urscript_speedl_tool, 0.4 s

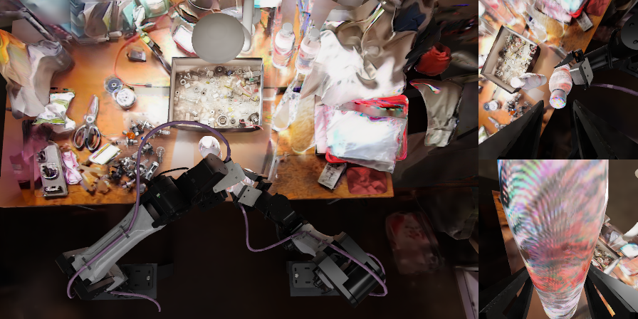R -13 1115 195, -73 24 63, 53 -37 76, 62. L -60 953 162, 33 90 30, 48 12 -87, 42. Camera 1254, 0 97 22, 100 0 0

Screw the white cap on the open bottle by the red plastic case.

speedl(in_tool([-0.002, 0.004, 0.000, 0.01, 0.00, 0.00]), a=5) # right
rq_move(191) # right
speedl(in_tool([-0.006, -0.001, -0.060, -0.01, -0.02, -0.08]), a=5) # left
rq_move(135) # left
